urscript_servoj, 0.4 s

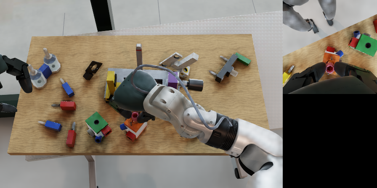R joints -61 -29 58 -9 -33 19 36, 276 40 165, -19 6 -98, 41 91 -2, 13, tips -25 69 122, -23 89 119, -53 37 50. L joints -34 64 7 19 5 -4 -67, 281 262 248, -34 -58 -74, 92 -37 -13, 41, tips 20 56 120, 22 104 118, 49 35 46. Camera 1 3 803, 46 3 -89, 1 -100 -3
servoj([-1.0692, -0.4975, 1.0156, -0.1561, -0.5676, 0.3240, 0.6324]) # right
rq_move(220) # right
set_thumb([-0.025, 0.069, 0.122]) # right
set_index([-0.023, 0.089, 0.119]) # right
set_middle([-0.053, 0.037, 0.050]) # right
servoj([-0.5900, 1.1230, 0.1281, 0.3388, 0.0828, -0.0720, -1.1633]) # left
rq_move(146) # left
set_thumb([0.020, 0.056, 0.120]) # left
set_index([0.022, 0.104, 0.118]) # left
set_middle([0.049, 0.035, 0.046]) # left

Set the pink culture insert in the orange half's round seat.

servoj([-1.0782, -0.4788, 0.9848, -0.0735, -0.4791, 0.2633, 0.6494]) # right
rq_move(255) # right
rq_move(132) # left
set_index([0.022, 0.103, 0.118]) # left
